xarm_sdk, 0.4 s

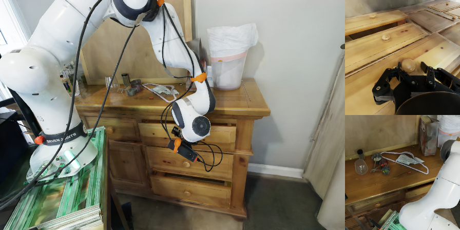R 455 127 -182, 3 77 -64, -70 47 53, 70. Camera 218 -586 349, 24 86 -46, 94 -32 -10
arm.set_servo_cartesian([455.3, 127.2, -182.0, 140.2, 33.4, -148.6])
arm.set_gripper_position(685)

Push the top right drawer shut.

arm.set_servo_cartesian([490.9, 164.4, -185.4, 139.2, 35.3, -150.7])
